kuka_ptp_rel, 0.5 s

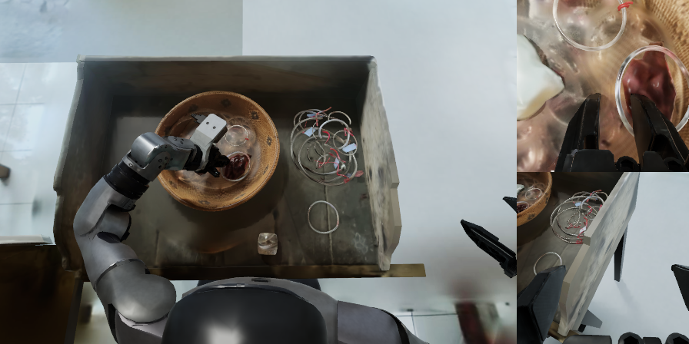R joints 35 -67 -80 -2 37 51 86, 170 -347 229, 72 41 -56, 46 -88 -6, 81. L joints -58 52 -41 4 -78 68 0, 317 96 24, 29 -43 -85, -61 -77 19, 21. Camera 74 -1 665, 32 2 -95, 5 -100 0

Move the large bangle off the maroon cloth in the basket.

L: PTP_REL {A1 0.78, A2 -0.29, A3 -0.15, A4 0.60, A5 0.17, A6 -0.80, A7 -0.60}
L: GRIP(21.9)
